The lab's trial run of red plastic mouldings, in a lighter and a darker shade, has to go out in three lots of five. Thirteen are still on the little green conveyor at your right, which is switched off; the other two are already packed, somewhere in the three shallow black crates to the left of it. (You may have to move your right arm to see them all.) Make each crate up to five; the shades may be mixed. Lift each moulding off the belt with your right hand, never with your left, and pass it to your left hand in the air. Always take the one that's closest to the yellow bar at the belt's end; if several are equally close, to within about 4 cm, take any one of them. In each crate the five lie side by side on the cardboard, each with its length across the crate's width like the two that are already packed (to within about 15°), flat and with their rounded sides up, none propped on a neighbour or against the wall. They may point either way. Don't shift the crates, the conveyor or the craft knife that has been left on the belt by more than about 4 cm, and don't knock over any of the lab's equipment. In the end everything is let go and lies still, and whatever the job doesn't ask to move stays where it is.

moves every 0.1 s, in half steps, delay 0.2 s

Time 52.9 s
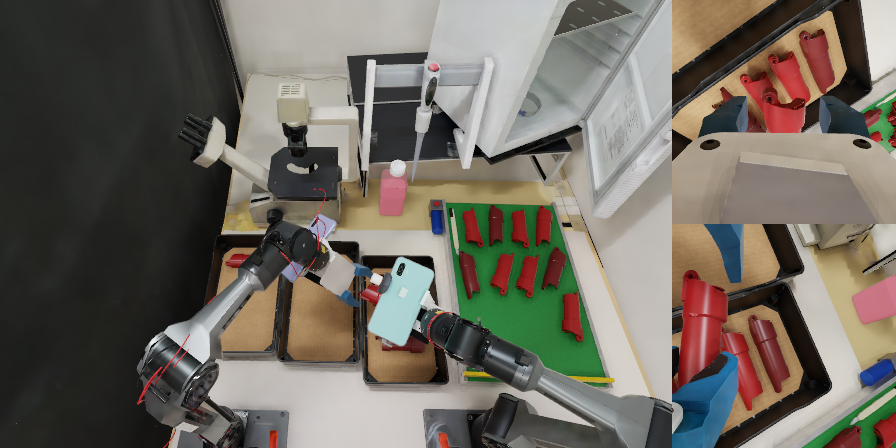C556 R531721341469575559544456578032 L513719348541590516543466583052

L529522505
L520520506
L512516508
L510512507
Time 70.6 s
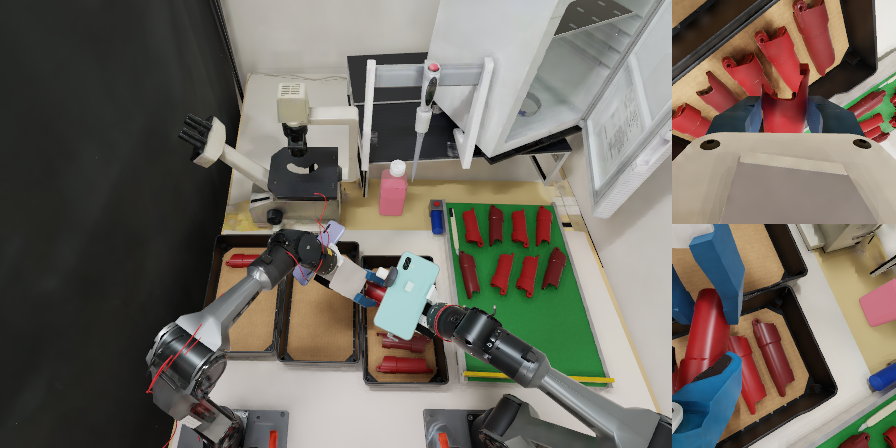C556 R531720342464575555545462581043 L521724349551585511544462582033

hold
L499502496
R509492489
R519484480
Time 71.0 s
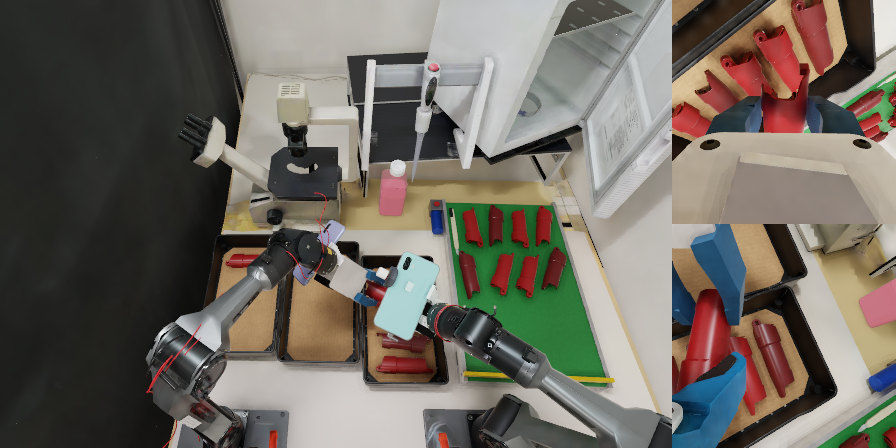C556 R531720342464575556545462581048 L521724349552585511544462582033

R539478475499504501500 L488500508500496500500
R555480471496508498500 L479500519499492501500
R563488486494518503500 L457500536497484503500
R562496500494524505500 L440500553496478504500
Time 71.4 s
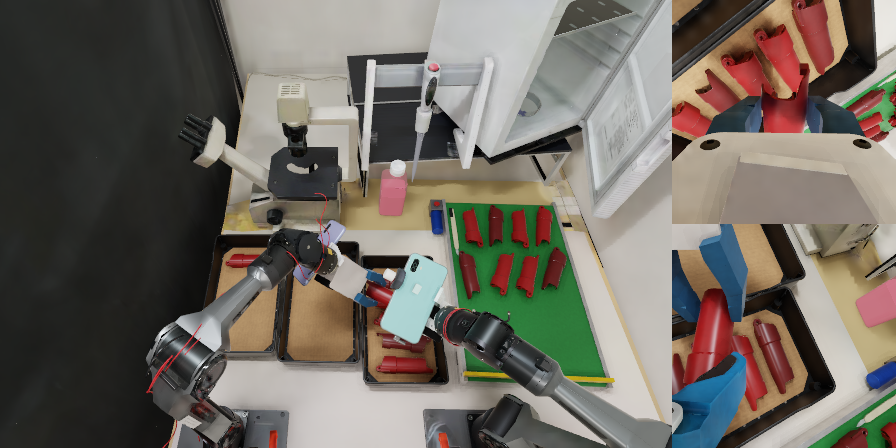C556 R534717339462573557547462580048 L521724349552585511544463582033

R546500506494522505500 L446498550496480504500
R546508512494524505500 L443500553496480504500
R549512518493528507500 L437506555493478507500
R545512516494526508500 L441510551493480507500
